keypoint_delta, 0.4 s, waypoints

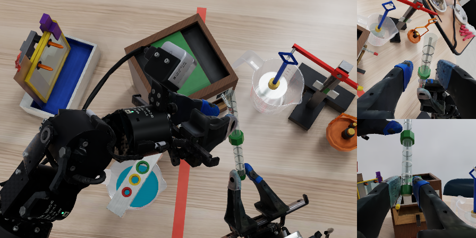R 90 623 108, -34 -42 84, 90 9 42, 13. L 57 534 162, 82 50 29, 55 -55 -63, 29. Camera 818, 0 96 29, 100 0 0

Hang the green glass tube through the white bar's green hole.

R500500500512501505488499495 L510504503497502504502496499
